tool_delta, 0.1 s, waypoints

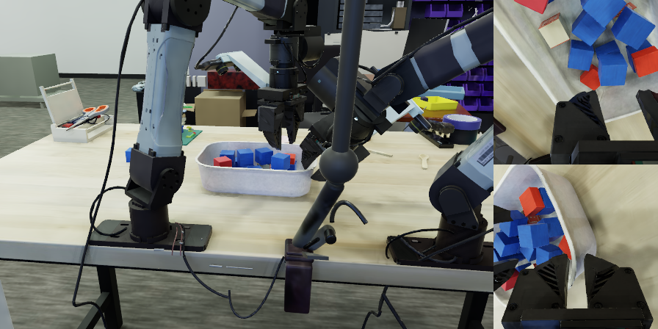R 132 291 730, -25 72 65, 61 64 -47, 17. L 76 246 798, 1 100 0, 58 0 82, 45. Camera 349, 0 36 93, 100 0 0

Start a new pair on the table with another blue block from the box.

R500500500502500500499 L502500505499500498499
